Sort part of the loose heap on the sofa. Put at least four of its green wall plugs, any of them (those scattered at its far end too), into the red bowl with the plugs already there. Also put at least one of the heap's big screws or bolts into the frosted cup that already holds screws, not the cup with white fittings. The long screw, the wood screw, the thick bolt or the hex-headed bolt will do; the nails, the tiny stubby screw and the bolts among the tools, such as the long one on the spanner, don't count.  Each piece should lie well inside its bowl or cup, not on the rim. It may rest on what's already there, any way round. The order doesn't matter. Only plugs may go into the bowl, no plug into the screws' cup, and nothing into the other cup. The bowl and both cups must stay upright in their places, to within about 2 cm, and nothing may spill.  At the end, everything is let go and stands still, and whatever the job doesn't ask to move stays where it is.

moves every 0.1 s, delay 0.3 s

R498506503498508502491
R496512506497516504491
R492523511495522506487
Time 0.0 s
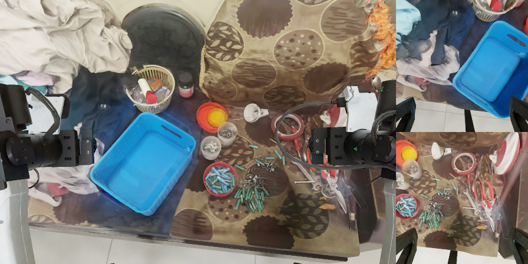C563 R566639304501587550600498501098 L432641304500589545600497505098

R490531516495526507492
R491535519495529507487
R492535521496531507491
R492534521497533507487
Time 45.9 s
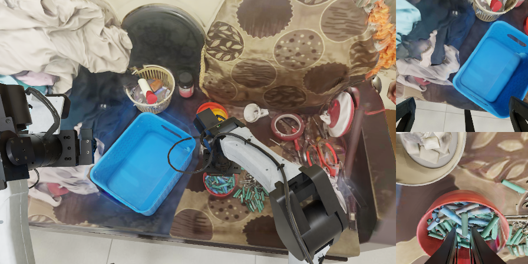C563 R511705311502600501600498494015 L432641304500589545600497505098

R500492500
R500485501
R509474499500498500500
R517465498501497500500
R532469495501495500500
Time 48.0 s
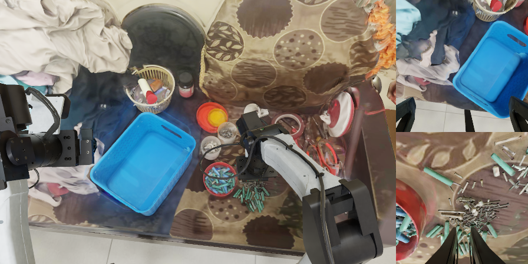C563 R534707307502600500600498507015 L432641304500589545600497505098

R503501502
R503501500
R503501499
R503501499
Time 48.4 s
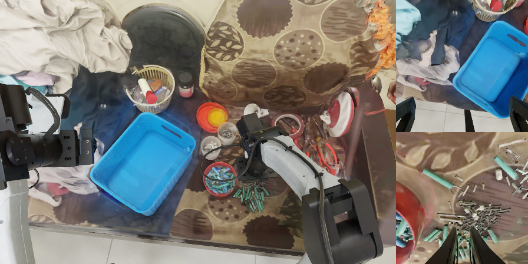C563 R534708307501600501600499508015 L432641304500589545600497505098

R503501499
R503501499
R503500500
R503499500
R502499501
R502499501
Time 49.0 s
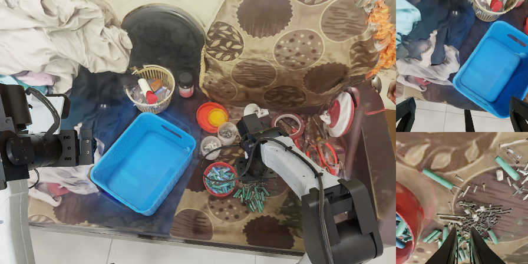C563 R534708307501600501600499509015 L432641304500589545600497505098

R502499501
R502498501
R499503499501501500500
R497507497501502500500
R497511497
R498511500
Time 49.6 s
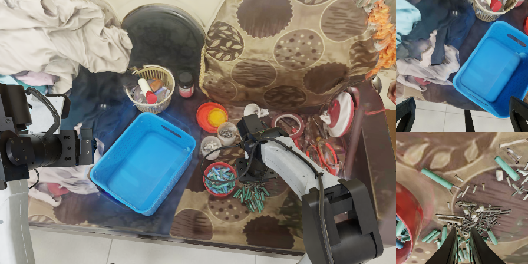C563 R534708307501600501600499510015 L432641304500589545600497505098

R497511502
R497513502
R497513502
R497513501
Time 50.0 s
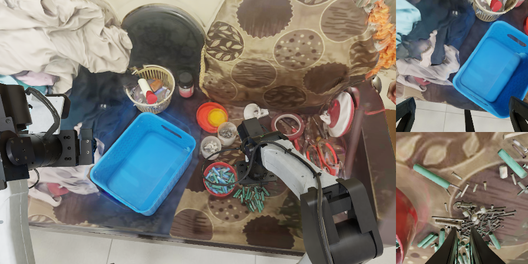C563 R535712306501600501600499509015 L432641304500589545600497505098

R498515500
R498510500
R498505500
R498505500
R498505500
R498505500
R498505500
R498505500
R498506500
R498506500
R498505500
R498505500
R498505500
R498505500
R498506500
R498505500
R498505500499501500492
R498505500499501500492
R499505500
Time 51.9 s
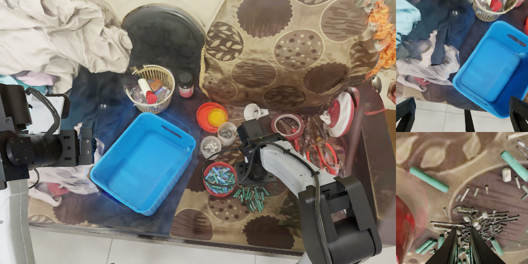C563 R535713306501600501600499508015 L432641304500589545600497505098

R500505500
R500506500
R500506500
R500506500500502499494
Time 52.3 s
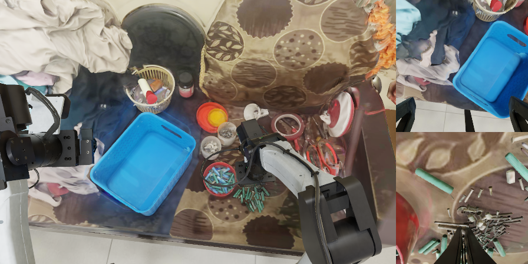C563 R534713306500600502600500509006 L432641304500589545600497505098

R500505500500502499494
R500506499
R500506499
R500506499
R501498499
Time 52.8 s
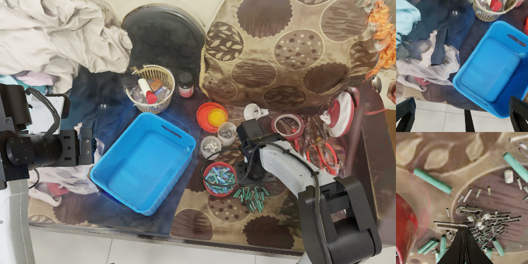C563 R534713306501600502600499508003 L432641304500589545600497505098

R502490499
R503474500
R504458500
R502443508
R501433516
R497445524
R494461526
R493480522495500498498
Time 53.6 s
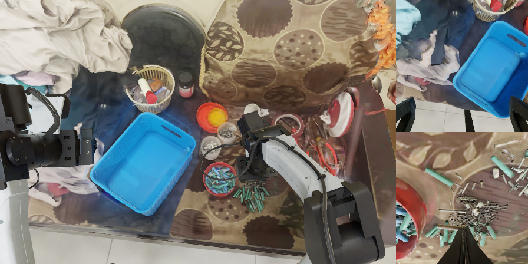C563 R534700310500600503600500507003 L432641304500589545600497505098

R492493524493500498498
R489495527495500498498
R488493530497500499498
R487493532
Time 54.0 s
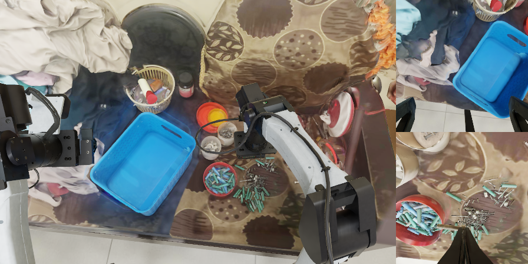C563 R531691321500600504600500507003 L432641304500589545600497505098

R486493532
R486494530
R487497524497500499498
R489499516497500498498
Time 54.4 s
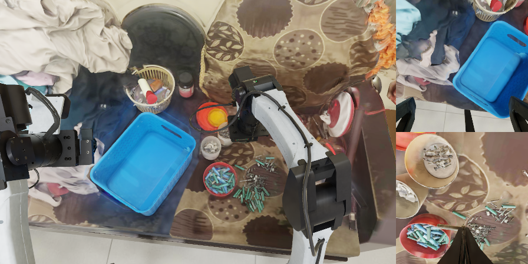C563 R527690334500600503600500507003 L432641304500589545600497505098

R491499511496500498498
R492499508497501499498
R495499503497501499498
R497502499497501499498
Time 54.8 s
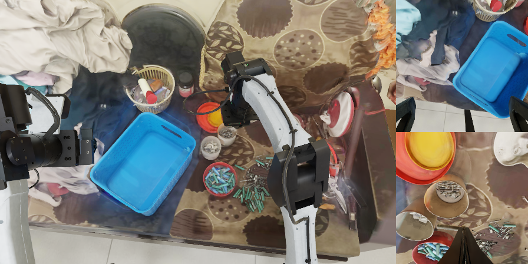C563 R523691343500600503600500508003 L432641304500589545600497505098

R497504498
R497506500
R496507501
R496506501
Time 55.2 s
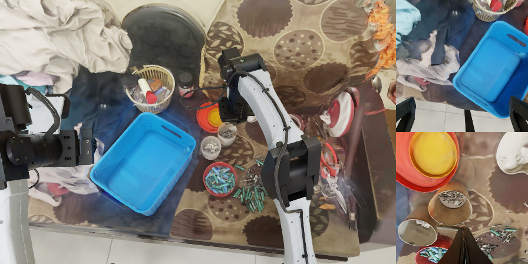C563 R522692345501600502600499508003 L432641304500589545600497505098

R496506501
R496508501
R496507501
R496505500
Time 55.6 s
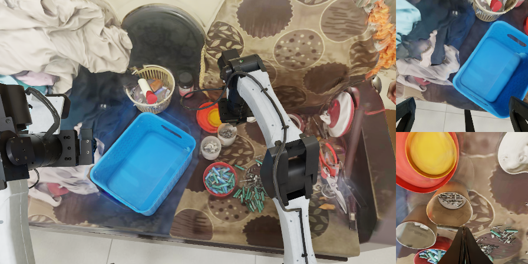C563 R522693345501600501600499508003 L432641304500589545600497505098

R496502501
R496502500
R496502500
R496502500
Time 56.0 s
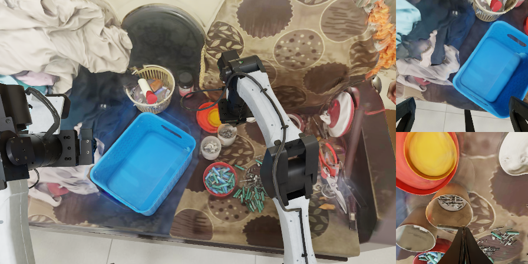C563 R522694345501600501600499508003 L432641304500589545600497505098

R496502500
R496502500
R496502500
R497502500
R498502501
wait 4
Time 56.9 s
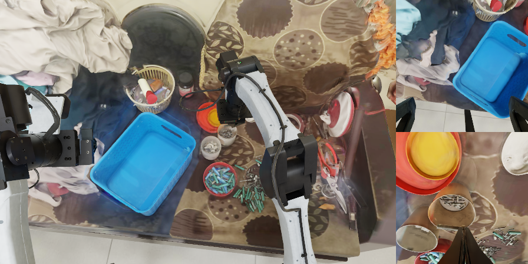C563 R521694345501600501600499508003 L432641304500589545600497505098

hold
hold
R500498501
R500498501
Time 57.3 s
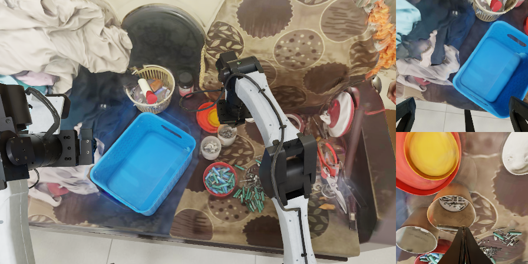C563 R521695345501600500600499508003 L432641304500589545600497505098

R500498500
hold
R497502500
R494505500
R495513500
R497519499
R500518498
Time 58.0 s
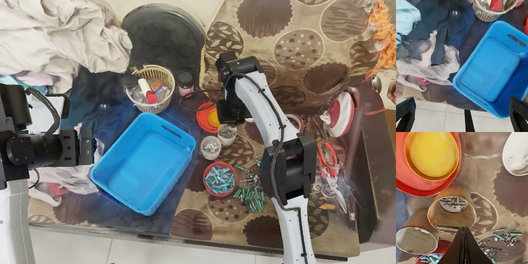C563 R521695346501600501600499507003 L432641304500589545600497505098

R501516499
R500513501
R501514499
R501511500
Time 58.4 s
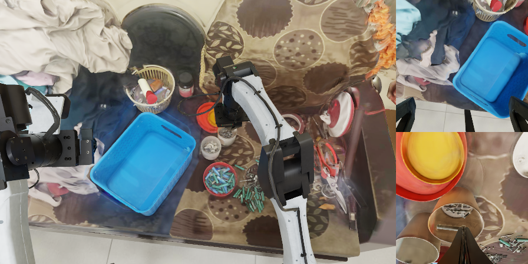C563 R520700345501600501600499508003 L432641304500589545600497505098

R501510500
R501509499
R501509498
R502504497
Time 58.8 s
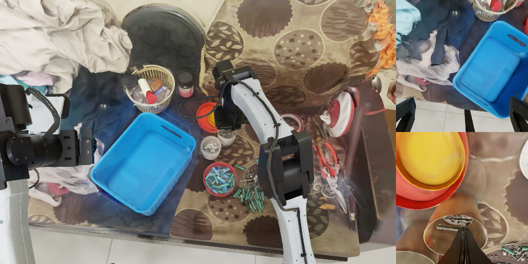C563 R520704346501600501600499507003 L432641304500589545600497505098

R501499498
R502498498
R502498497
R502498497
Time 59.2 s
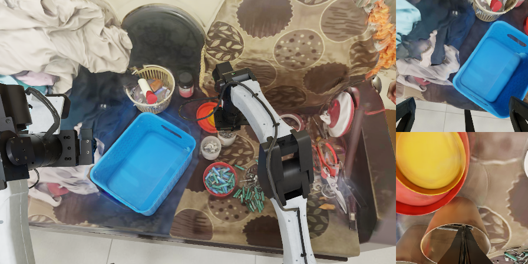C563 R520705346501600501600499507003 L432641304500589545600497505098

R502498497
R502498497
R502498497
R502498497
R502498497
R501497498
R501497499
R501497499
R501497499
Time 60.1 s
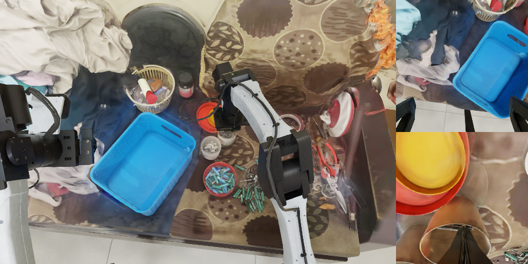C563 R520706345501600500600499507003 L432641304500589545600497505098

R501497499
R501497499500500500514
R501497499500500500511
R501497499500500500508
R500497499
R500496500
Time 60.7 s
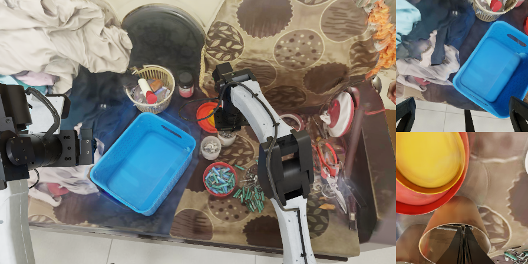C563 R520706345501600500600499507014 L432641304500589545600497505098

R500497500
R500486500
R500475500
R501455497
R502440495
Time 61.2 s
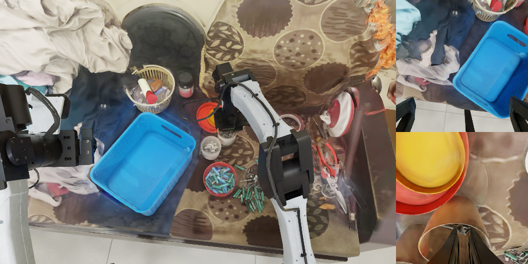C563 R520706345501600500600499507014 L432641304500589545600497505098

R505444486500500500516
R507452477499500499516
R507472477497500499509
R505481484
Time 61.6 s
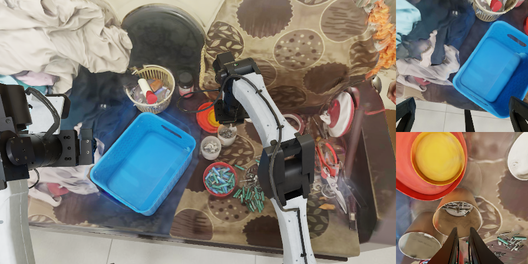C563 R519691346500600504600500507020 L432641304500589545600497505098

R502489492
R501495495
R501495496
R501495497
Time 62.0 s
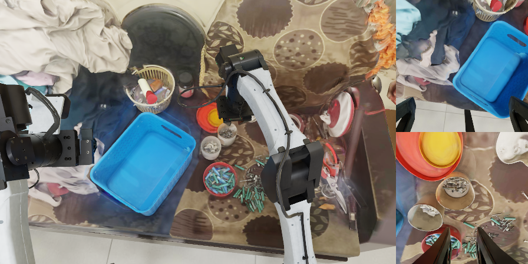C563 R521685342501600502600499507029 L432641304500589545600497505098

R500494497
R500493498
R500494498
R500493498
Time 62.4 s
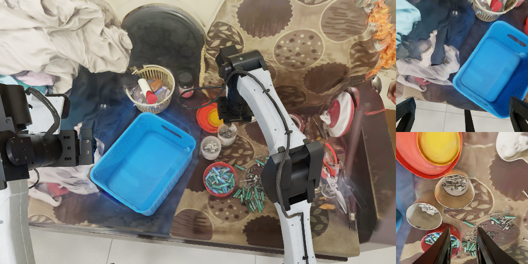C563 R521685341501600501600499507029 L432641304500589545600497505098

R500493498
R500493498
R500493498
R500493498
R500493498
R500493498
R500494499
R500494499
R500494500
R500496500
R499496500
R499497500
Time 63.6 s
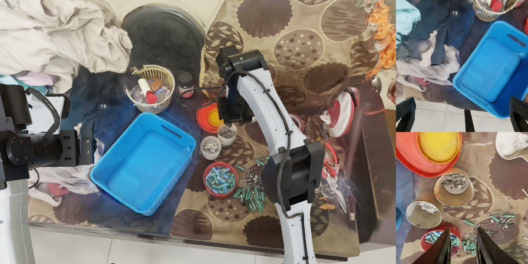C563 R521685341501600501600499507029 L432641304500589545600497505098

R499497500
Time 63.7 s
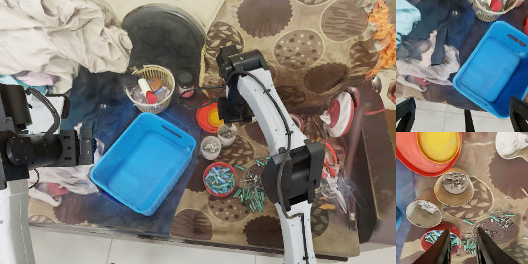C563 R521685341501600501600499507029 L432641304500589545600497505098

done
